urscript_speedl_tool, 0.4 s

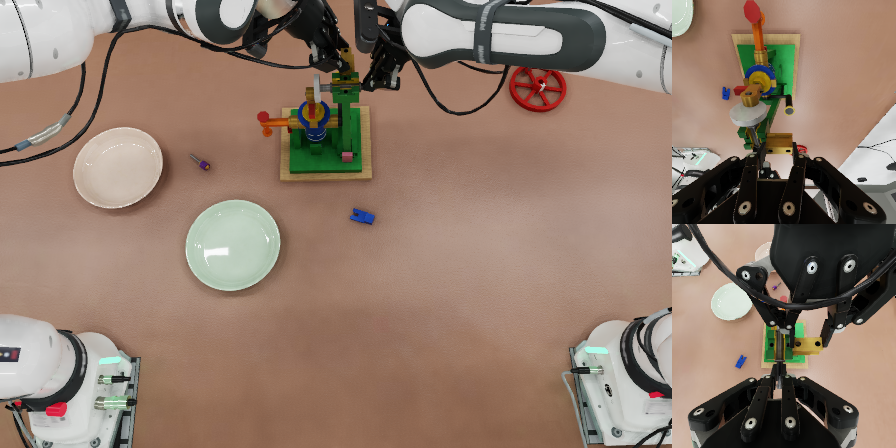R 50 800 554, -38 92 -4, -3 3 100, 12. L -2 778 597, 51 86 2, -2 -1 100, 44. Camera 1039, -2 94 33, 100 2 0

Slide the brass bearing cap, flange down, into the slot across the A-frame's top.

speedl(in_tool([0.000, -0.001, 0.000, 0.00, 0.00, 0.00]), a=5) # right
rq_move(254) # right
speedl(in_tool([0.001, -0.001, -0.001, -0.01, 0.00, -0.01]), a=5) # left
rq_move(243) # left
